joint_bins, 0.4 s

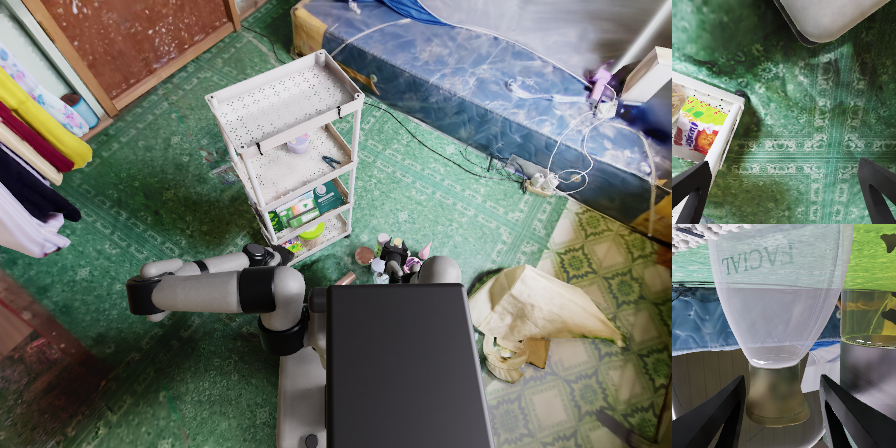R joints -16 6 -91 -21 -91 59 -26, 446 -203 158, 91 -26 -33, 28 96 1, 46. L joints -57 82 -94 -129 -33 14 -51, 245 241 358, 1 3 -100, -83 55 1, 89. Camera -161 43 1494, 46 0 -89, 0 -100 0

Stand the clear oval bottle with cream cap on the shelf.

128 127 127 128 128 128 127 129 128 128 128 128 128 128 128 253
